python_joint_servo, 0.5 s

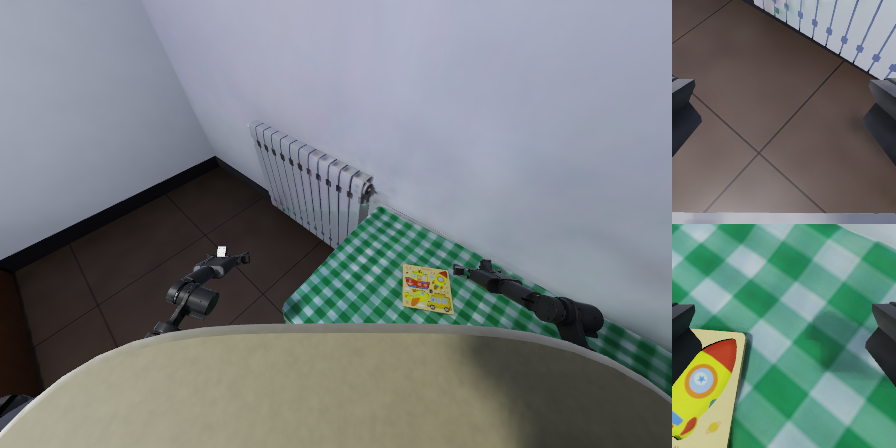R joints -109 72 109 -110 31 52 -8, 536 -468 83, 70 -3 -71, -7 -100 -3, 78. L joints -81 -90 105 -99 19 44 -21, 606 413 76, 75 2 -66, 0 -100 -3, 78. Torso joints 203. Base. Camera 116 4 842, 64 1 -77, 0 -100 -2
right.servo_j([-1.908, 1.251, 1.911, -1.923, 0.537, 0.911, -0.141])
right.gripper.move(0.078)
left.servo_j([-1.409, -1.567, 1.829, -1.729, 0.336, 0.765, -0.366])
left.gripper.move(0.078)
torso.move(0.203)
base.move(0.000, 0.000, 0.000)

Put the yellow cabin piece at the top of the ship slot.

right.servo_j([-2.098, 1.142, 2.199, -2.076, 0.731, 1.180, -0.013])
